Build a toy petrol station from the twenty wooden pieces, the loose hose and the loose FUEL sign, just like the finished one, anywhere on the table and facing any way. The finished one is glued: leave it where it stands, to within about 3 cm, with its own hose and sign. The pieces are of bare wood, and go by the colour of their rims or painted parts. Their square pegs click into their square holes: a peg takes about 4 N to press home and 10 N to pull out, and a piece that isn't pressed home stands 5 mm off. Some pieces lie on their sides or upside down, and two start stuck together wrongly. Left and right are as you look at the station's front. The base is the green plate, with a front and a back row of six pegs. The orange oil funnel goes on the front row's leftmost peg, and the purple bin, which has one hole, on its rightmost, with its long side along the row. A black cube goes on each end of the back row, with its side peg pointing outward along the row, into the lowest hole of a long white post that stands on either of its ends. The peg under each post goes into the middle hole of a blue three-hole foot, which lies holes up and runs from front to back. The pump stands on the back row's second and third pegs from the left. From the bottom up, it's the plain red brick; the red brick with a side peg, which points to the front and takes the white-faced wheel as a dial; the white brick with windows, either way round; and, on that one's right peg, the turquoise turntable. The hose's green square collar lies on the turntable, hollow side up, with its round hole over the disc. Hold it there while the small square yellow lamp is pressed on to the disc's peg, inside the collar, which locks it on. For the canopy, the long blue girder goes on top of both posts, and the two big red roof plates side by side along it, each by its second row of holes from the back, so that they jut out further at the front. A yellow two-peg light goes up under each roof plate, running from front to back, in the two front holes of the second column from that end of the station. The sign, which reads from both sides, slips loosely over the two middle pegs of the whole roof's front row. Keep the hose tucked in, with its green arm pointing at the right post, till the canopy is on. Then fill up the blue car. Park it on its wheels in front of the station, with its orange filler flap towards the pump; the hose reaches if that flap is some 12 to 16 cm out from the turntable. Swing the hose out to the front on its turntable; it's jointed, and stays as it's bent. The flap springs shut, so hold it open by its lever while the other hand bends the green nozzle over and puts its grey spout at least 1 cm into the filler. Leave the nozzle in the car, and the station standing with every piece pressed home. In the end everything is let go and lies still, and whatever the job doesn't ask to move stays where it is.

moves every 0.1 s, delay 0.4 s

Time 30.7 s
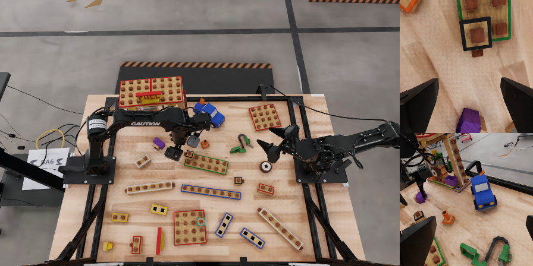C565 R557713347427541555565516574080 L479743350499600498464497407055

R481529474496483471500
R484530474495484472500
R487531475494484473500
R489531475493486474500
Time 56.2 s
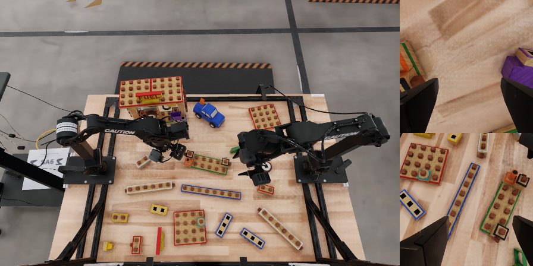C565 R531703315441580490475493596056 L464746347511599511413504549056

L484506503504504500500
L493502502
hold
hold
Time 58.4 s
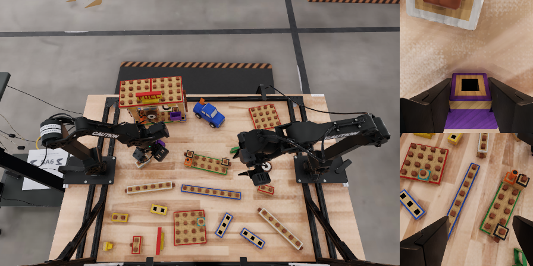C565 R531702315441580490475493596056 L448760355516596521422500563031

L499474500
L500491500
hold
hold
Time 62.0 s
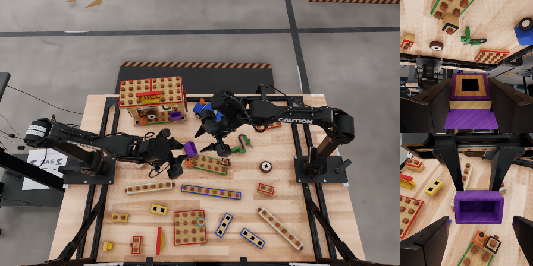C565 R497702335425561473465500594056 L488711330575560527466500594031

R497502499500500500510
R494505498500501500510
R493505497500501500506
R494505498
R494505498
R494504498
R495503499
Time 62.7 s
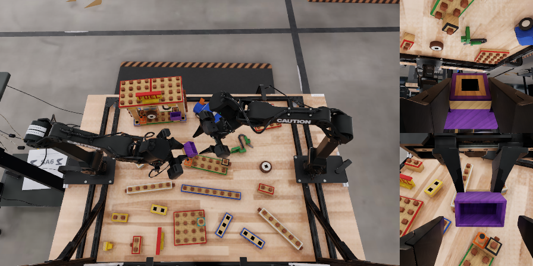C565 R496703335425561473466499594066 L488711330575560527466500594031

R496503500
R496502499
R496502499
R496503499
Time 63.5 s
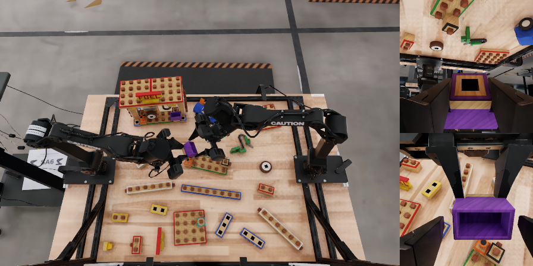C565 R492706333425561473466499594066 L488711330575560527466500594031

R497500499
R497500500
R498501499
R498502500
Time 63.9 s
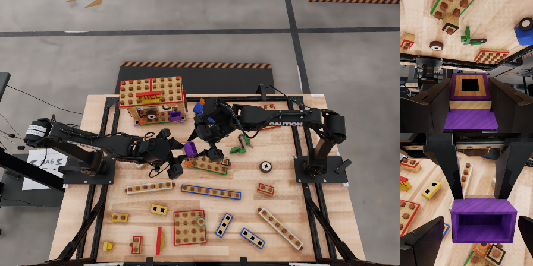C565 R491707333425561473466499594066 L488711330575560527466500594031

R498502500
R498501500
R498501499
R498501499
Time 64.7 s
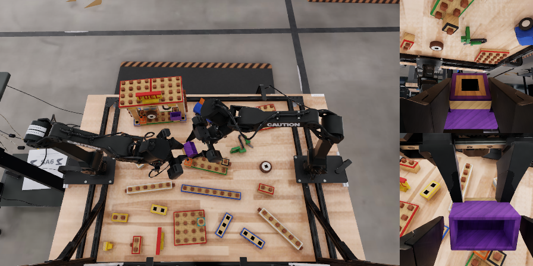C565 R490708332425561473466499594066 L488711330575560527466500594031

R500499500500500500488
R500499500500500500488
R500499500500500500488
hold
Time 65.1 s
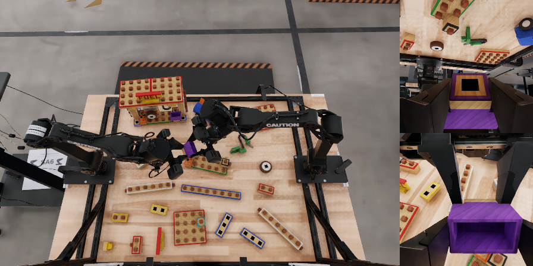C565 R489709332425560473466500594051 L488712330575560527466500594031

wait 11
L500500500500500500514
L500500501500500500508
L500500500500500500505
hold
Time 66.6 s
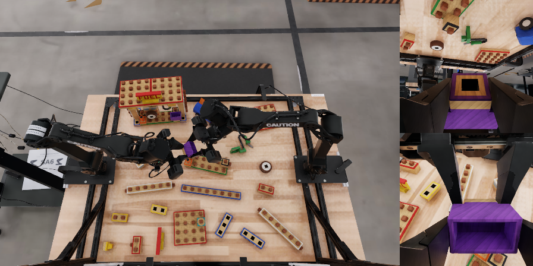C565 R489709332425560473466500594051 L488711330575560527466500594031

hold
hold
hold
L489492496
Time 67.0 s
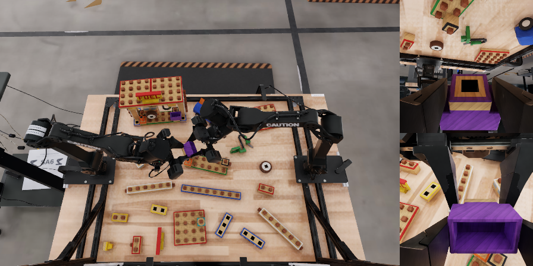C565 R489708332425560473466500594051 L488711330575560527466500594039

L479483493
L479481485500500500518
L485481481500500500518
L492489487500500500511
L498495496
L500500500
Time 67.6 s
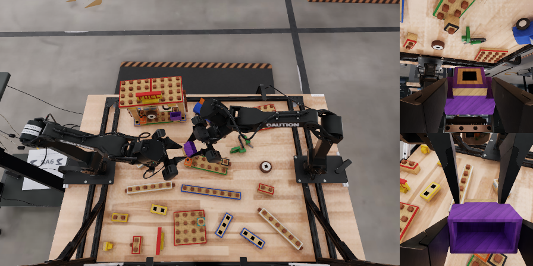C565 R489708332425560473466500594051 L483708328575560527466500594042

hold
hold
hold
R501503499501499499490
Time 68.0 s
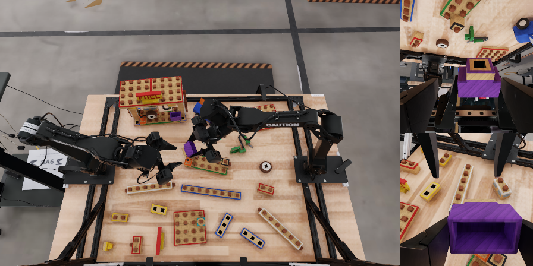C565 R489708332425560473466500594051 L481704324575560528465500594056

R503511498505497496490
R507522496510494493490
R512533493514491489490
R517540491517487486490
R523543490520484484490
R528545491522480482490
R533545492522477481490
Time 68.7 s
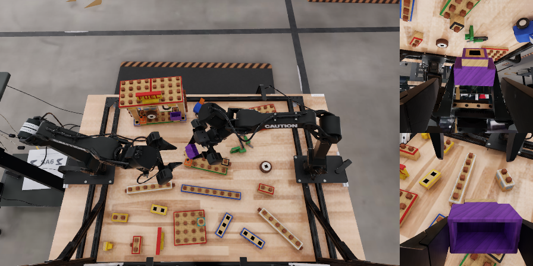C565 R491714331431568474460494592051 L481704324575560528465500594056

R536540493520474480490
R537535494519473480490
R537529495516474480490
R533522497514475482490
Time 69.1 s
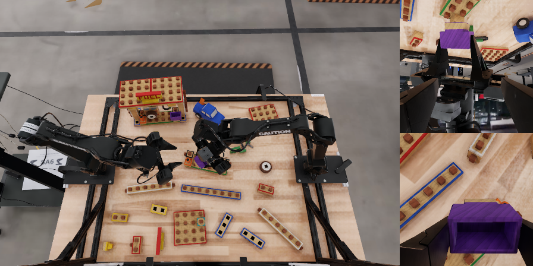C565 R502731328454587481436483575051 L481704324575560528465500594056

R528516499511478485490
R522511500508484489490
R514507500504490493490
R505502500501496497490
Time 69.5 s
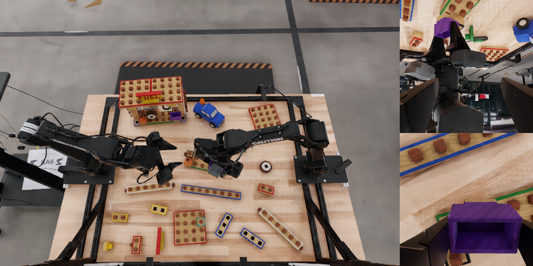C565 R518744325488599494408491538051 L481704324575560528465500594056

hold
hold
hold
hold
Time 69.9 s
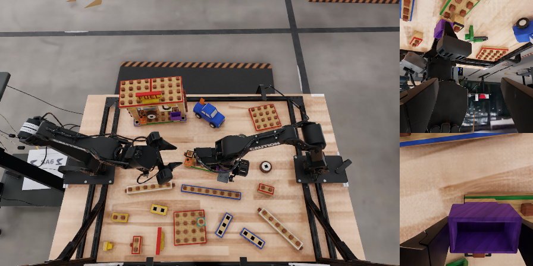C565 R524747326499600500403499522051 L481704324575560528465500594056

hold
R501503503501500499490
R502505506
R501505505
R501505502
R500506500
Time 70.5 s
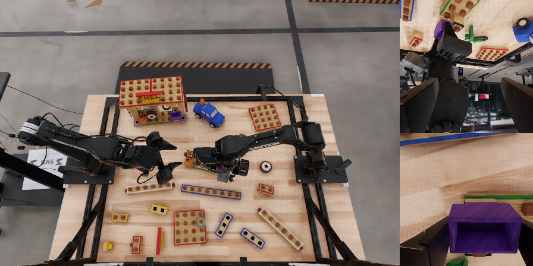C565 R524747326499600500403499522051 L481704324575560528465500594056

R500506500
R500506500
R500506500
R500506500
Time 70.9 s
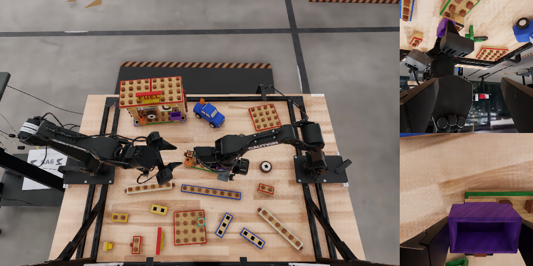C565 R524749327500600500403500522051 L481704324575560528465500594056

R501506500
R501505500
R501503500
R500503500
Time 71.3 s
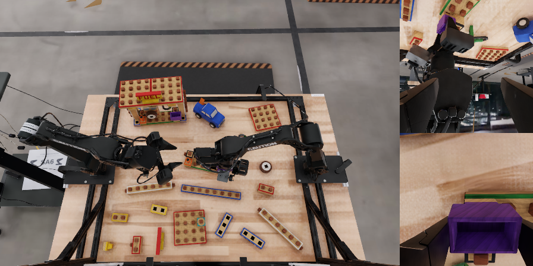C565 R524751327500600500403500522051 L481704324575560528465500594056

R501504500501500499490
R502505500
R501504500
R502504500
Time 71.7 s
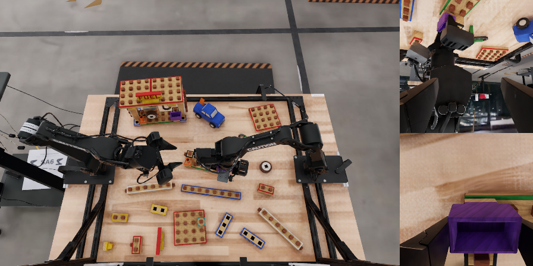C565 R524752327500600500403500522051 L481704324575560528465500594056

R501504501
R502504500500500498490
R503504500
R502504500
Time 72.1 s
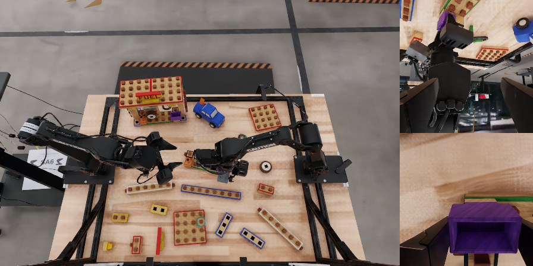C565 R525753327500600501402500522051 L481704324575560528465500594056

R502503500
R502503500
R500500500500500500490
R498497500500500501490
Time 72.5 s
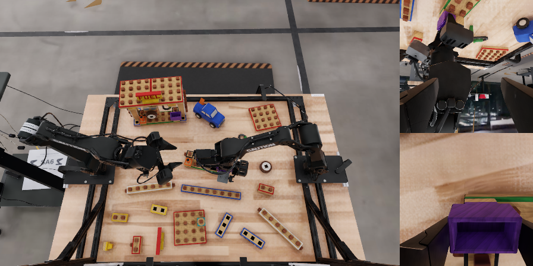C565 R525753327500600501402500522051 L481704324575560528465500594056

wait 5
R500500500500500500514
R501500500500500500508
R500500500500500500505
hold
hold
hold
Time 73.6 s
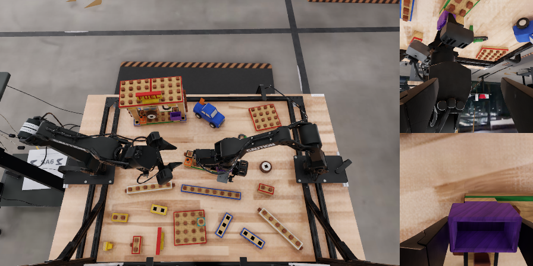C565 R524753327500600501402500522057 L481704324575560528465500594056

hold
R500486500
R501472500
R511472500501496500500
R521480500501492501500
R515491500501494501500
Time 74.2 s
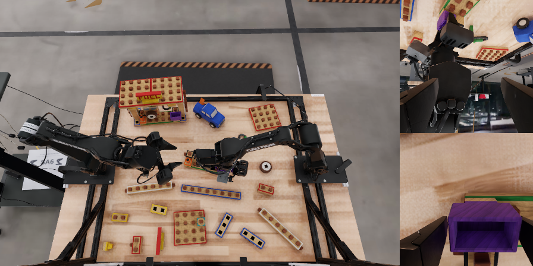C565 R524753327500600501402500522059 L481704324575560528465500594056

R505497500
hold
hold
hold
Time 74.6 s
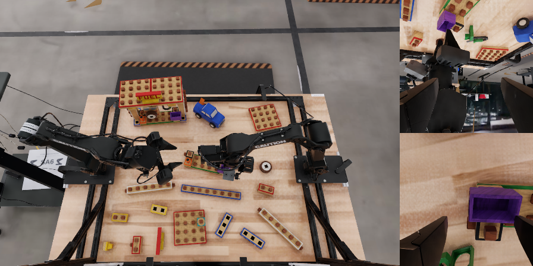C565 R529743327500600502401499516059 L481704324575560528465500594056

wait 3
R503500497500497500500
R509499489502490501500
R519498479503479501500
R529498471505469502500
R537500468506462503500
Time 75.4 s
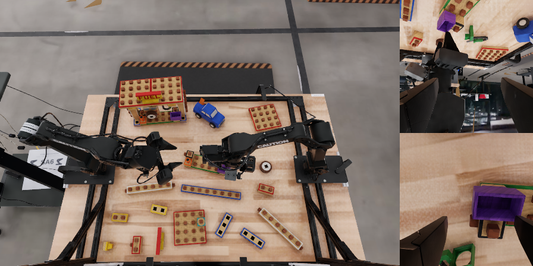C565 R530743327499600502401499515059 L481704324575560528465500594056

R543503468507457504500
R548506471507455504500
R549509477508454505500
R547512483508456505500
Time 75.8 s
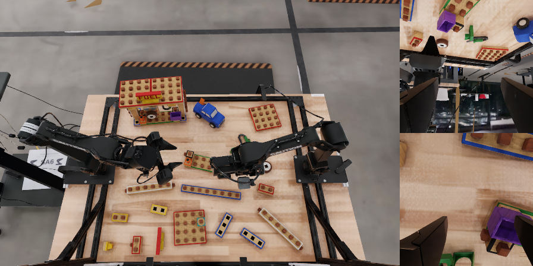C565 R540742317494600506403496476059 L481704324575560528465500594056

R543514489508460504500
R535514494507466504500
R526511497505474503500
R516507499503484502500
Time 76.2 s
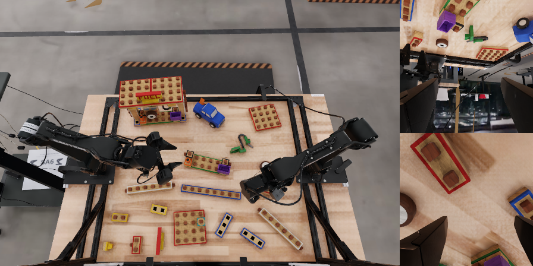C565 R557744308485599508431495428059 L481704324575560528465500594056

R506503500501494501500
hold
hold
hold
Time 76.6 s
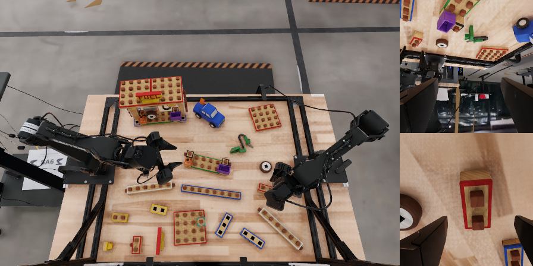C565 R569749306477597507468499405059 L481704324575560528465500594056

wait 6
R498506501500500500489
R496511501500499500489
R496511501501499500493
R496512501
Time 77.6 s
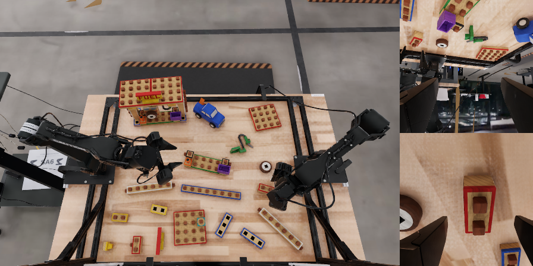C565 R570749306476597507471499404059 L481704324575560528465500594056

R496514502
R496515501
R496514501
R498509500
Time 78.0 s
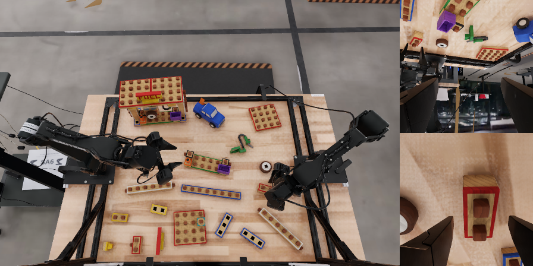C565 R569753306476597507472500404048 L481704324575560528465500594056

R500503500500500500470
R501500500500500500470
R500501501500500500481
R500501500500500500488
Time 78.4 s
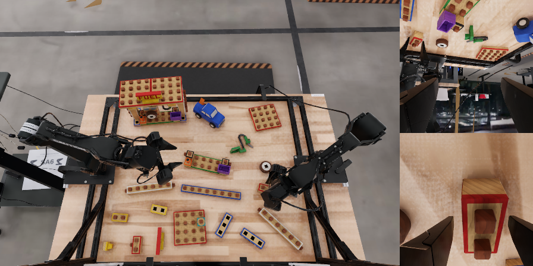C565 R567758307475597507471500404048 L481704324575560528465500594056

R500500500500500500488
R500500500499500500488
R501483501
R501465501
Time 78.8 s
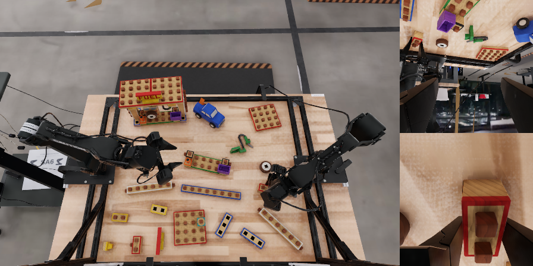C565 R567759307475597507472500404031 L481704324575560528465500594056

R488463506
R477472513
R469475516
R471476516501500501490
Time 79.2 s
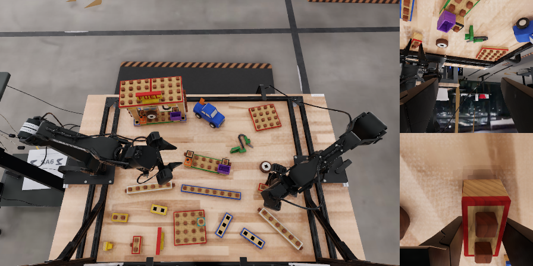C565 R567754307475597506471499404031 L481704324575560528465500594056

R471476516
R471476515
R482485510
R493495503
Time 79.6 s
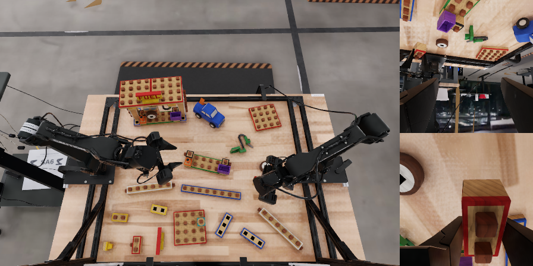C565 R557742312475597507471499404031 L481704324575560528465500594056

hold
hold
hold
hold
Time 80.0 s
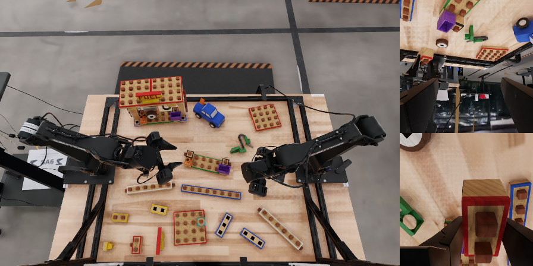C565 R549736316475597507472500404031 L481704324575560528465500594056

L501503493498502501500
L502514473495506506500
L502529445491511513500
L494543421489515520500
L481552406489517526500
L464558399490517531500
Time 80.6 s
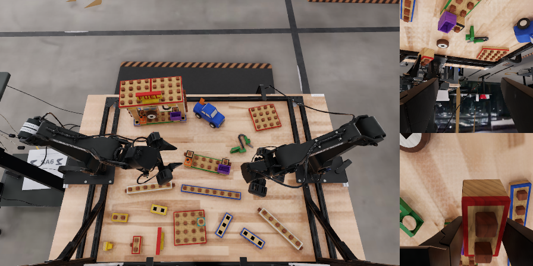C565 R549736316475597507472500404031 L481706320574562524468501595056

L446559402494515533500
L432557413498512533500
L426551429503509531500
L430542448506506526500
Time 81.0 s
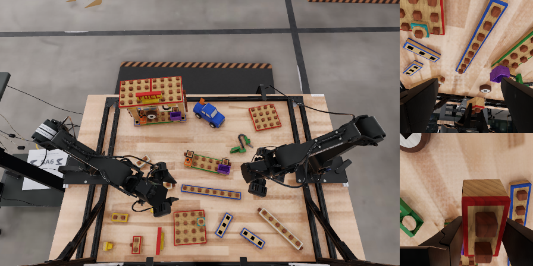C565 R549736316475597507472500404031 L474725285551586499488508599056

L442531465507504520500
L463518481505502512500
L485507493502500504500
L498501499
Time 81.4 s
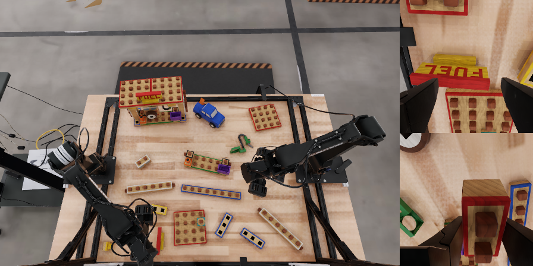C565 R549736316475597507472500404031 L450744258515599495498505600056

hold
hold
hold
hold
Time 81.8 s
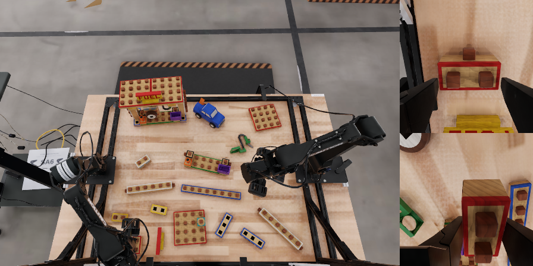C565 R549736316475597507472500404031 L438750251500600501500499600056

R497499500
R485498503
R468497506500499500490
R454498511500498500490
R443501517
R437507524501497500490
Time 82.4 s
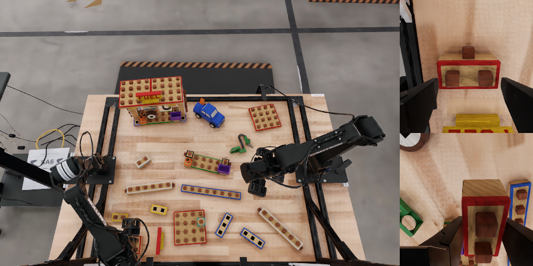C565 R547736316475597507471499404031 L438750251501600501500499600056

R436512530501497500490
R439516535
R446520538500498501490
R455520536
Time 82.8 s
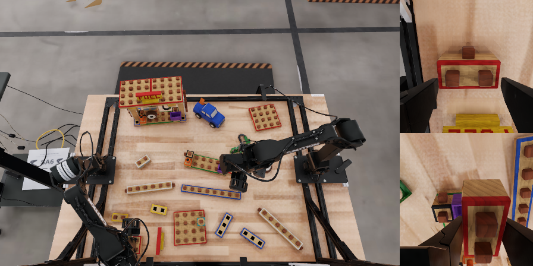C565 R526737322476597506473500404031 L438750251501600501500499600056

R467518530501498501490
R480511518
R492504507
hold
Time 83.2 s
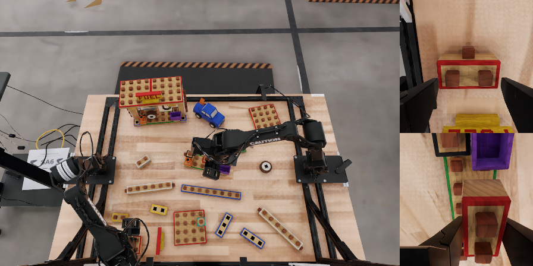C565 R504745337476597506476500403031 L438750251501600501500499600056

hold
hold
hold
R497502500
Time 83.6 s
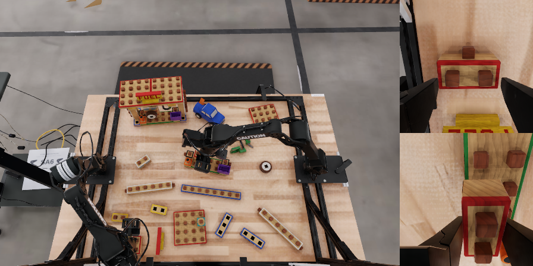C565 R499748341475597506476500403031 L438750251501600501500499600056

R494503502
R495505501
R498506500
R500506500
R501506500
R500506500
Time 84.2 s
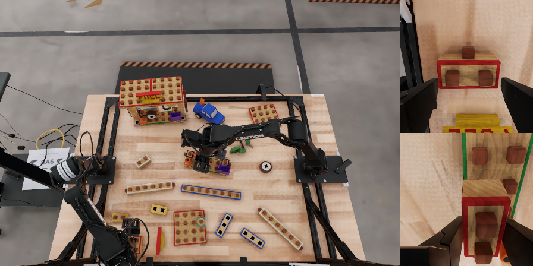C565 R498749341475597506477500403031 L438750251501600501500499600056

R500507500
R501508500
R502509500500500499490
R501507500
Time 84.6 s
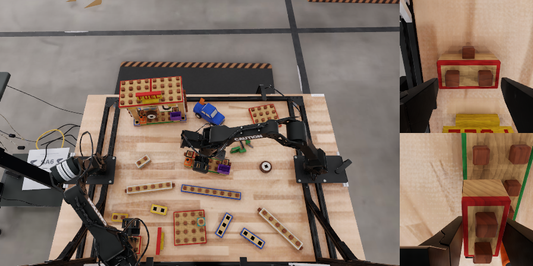C565 R498751341475597506477500403031 L438750251501600501500499600056

R502506500
R502509500500500498490
R503509500
R503510500499499497490
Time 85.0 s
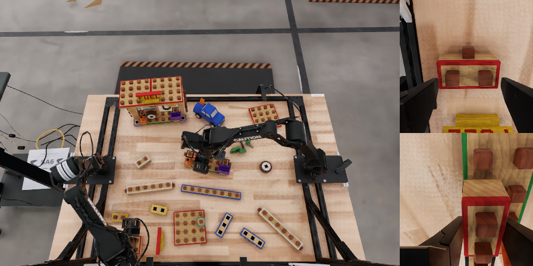C565 R498753341475597506477500403031 L438750251501600501500499600056

R503508500
R504508499
R504509499
R505509499
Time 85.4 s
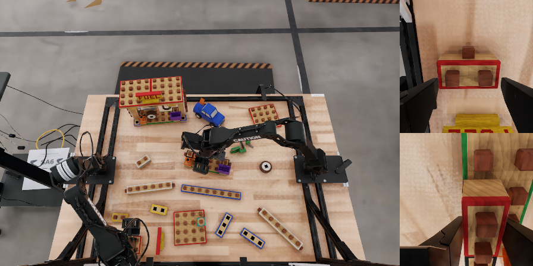C565 R498755341475597506477500403031 L438750251501600501500499600056

R505509499500500497490
R504508499500500497490
R500500500500500499490
R497493500500500502490
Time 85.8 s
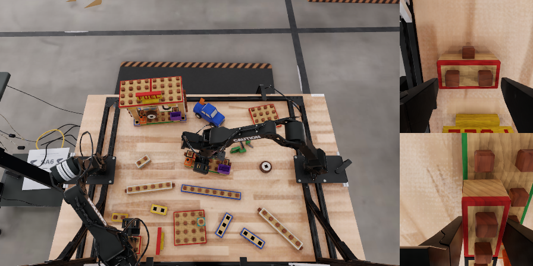C565 R498755341475597506477500403031 L438750251501600501500499600056

R498496500
hold
hold
hold
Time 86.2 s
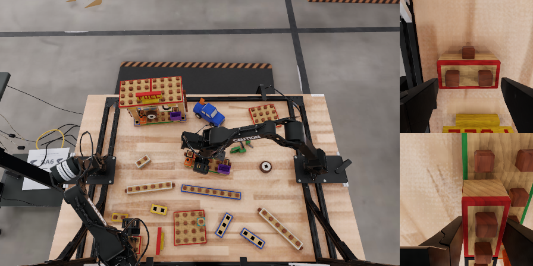C565 R498755341475597506477500403031 L438750251501600501500499600056

hold
R500500500500500500514
R500500500500500500508
R500500500500500500505
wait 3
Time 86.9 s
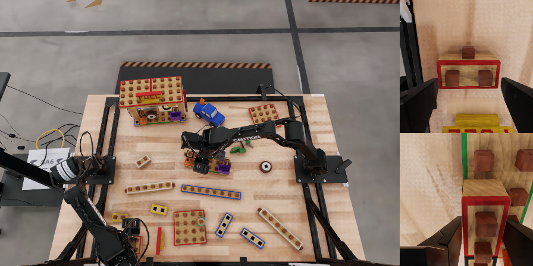C565 R498755341475597505477500403041 L438750251501600501500499600056

hold
R504487499
R508473498
R516473498499504499518
R522480497498508498518
R516491498499506499511
